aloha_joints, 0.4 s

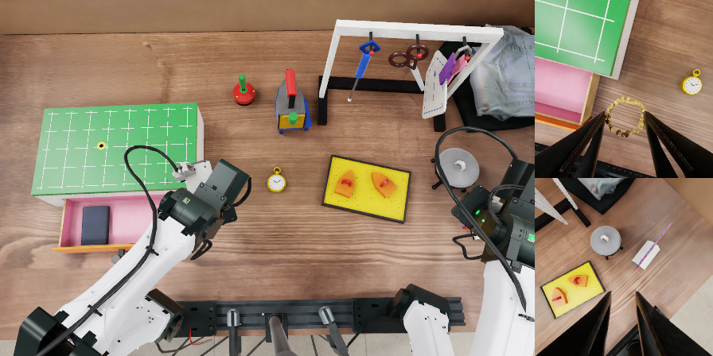R joints -24 52 55 -64 9 17, 185 -363 210, 36 -35 -87, -69 -72 0, 30. L joints -35 72 47 -52 -17 -48, 226 156 116, 34 11 -93, 28 -96 -1, 51. Camera 25 35 903, 32 0 -95, -2 -100 0
[-0.604, 1.258, 0.824, -0.907, -0.289, -0.835, 0.53, -0.414, 0.911, 0.952, -1.111, 0.161, 0.293, 0.31]

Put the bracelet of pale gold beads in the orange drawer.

[-0.366, 1.016, 0.721, -0.962, -0.189, -0.496, 0.34, -0.414, 0.911, 0.952, -1.111, 0.161, 0.293, 0.31]
